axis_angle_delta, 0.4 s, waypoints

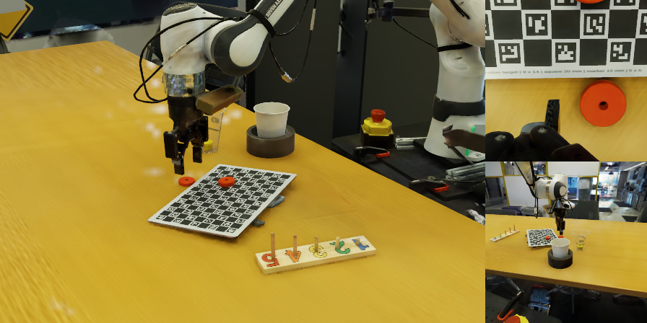R 695 -31 44, -1 4 -100, 75 66 2, 68. Camera 1057 1198 614, -34 -85 -40, -93 37 0

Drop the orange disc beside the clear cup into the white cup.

position: 0.5 -0.6 -3.2; rotation: -0.98 -0.08 0.16 2.5; gripper: 6.8
